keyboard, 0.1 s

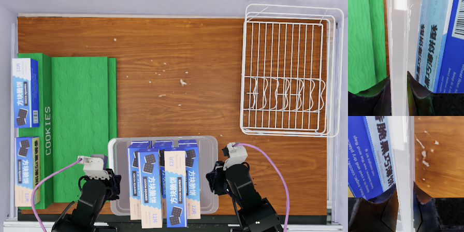R 120 856 -200, -39 86 34, 91 40 4, 16. L -185 862 -207, 20 84 50, 97 -24 2, 17. Camera 971, 0 100 -2, 100 0 0

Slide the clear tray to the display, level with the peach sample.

R> f1 s2 k1 z32 L> d1 s1 z27
